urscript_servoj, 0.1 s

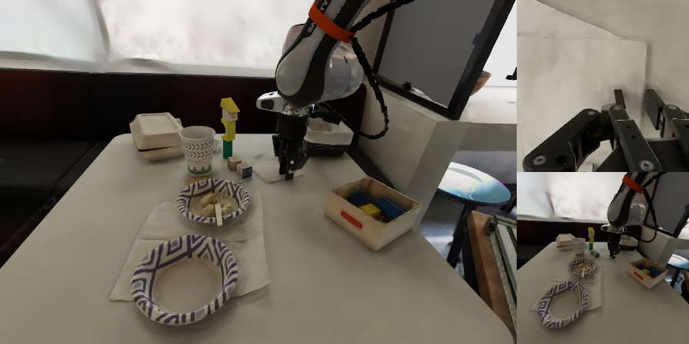R joints -8 32 -6 -123 9 155 -80, 547 -144 15, 1 0 -100, -86 52 -1, 27. Camera 322 419 366, 42 -75 -51, -86 -51 6
servoj([-0.1327, 0.5603, -0.1109, -2.1418, 0.1489, 2.7137, -1.3952])
rq_move(177)

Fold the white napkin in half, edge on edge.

servoj([-0.1311, 0.5750, -0.1106, -2.1409, 0.1485, 2.7136, -1.3928])
rq_move(255)
